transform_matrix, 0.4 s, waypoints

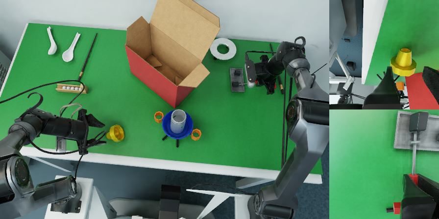R 441 -330 41, 10 5 -99, 98 14 11, 14. L 188 224 70, 13 -60 -79, 98 22 0, 53. Camera -30 1 861, 38 2 -93, 7 -100 0
right matrix: -0.147 0.984 0.104 0.441 0.989 0.143 0.046 -0.330 0.030 0.110 -0.993 0.041; gripper: 0.014
left matrix: -0.170 0.976 0.134 0.188 0.773 0.216 -0.597 0.224 -0.612 0.002 -0.791 0.070; gripper: 0.053

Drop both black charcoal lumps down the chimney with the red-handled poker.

right matrix: -0.135 0.988 0.071 0.442 0.941 0.106 0.321 -0.331 0.309 0.111 -0.944 0.063; gripper: 0.000
left matrix: -0.170 0.976 0.134 0.188 0.772 0.217 -0.597 0.224 -0.612 0.002 -0.791 0.070; gripper: 0.054
